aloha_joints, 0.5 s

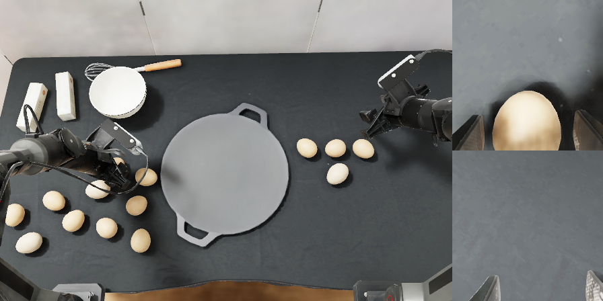R joints -14 105 -55 59 25 -104, 418 -326 91, 53 25 -81, 59 -80 14, 51. L joints -2 106 -42 -28 20 63, 310 262 27, 20 -16 -97, -64 -77 0, 56. Camera -2 -8 866, 38 2 -92, -1 -100 -2
[-0.033, 1.850, -0.737, -0.483, 0.354, 1.102, 0.56, -0.246, 1.833, -0.964, 1.034, 0.444, -1.814, 0.51]

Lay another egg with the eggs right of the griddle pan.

[-0.033, 1.848, -0.736, -0.482, 0.354, 1.095, 0.35, -0.236, 1.917, -1.066, 1.070, 0.420, -1.864, 0.60]
